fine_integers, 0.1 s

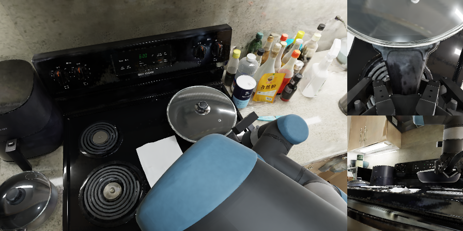R 414 -365 123, 38 10 -92, 27 -96 0, 1. Camera 159 5 847, 54 -26 -80, -42 -91 1
41437,-36476,12310,-29988,-4072,-6166,95

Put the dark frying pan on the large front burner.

40555,-32621,12142,-29719,-4814,-6086,29
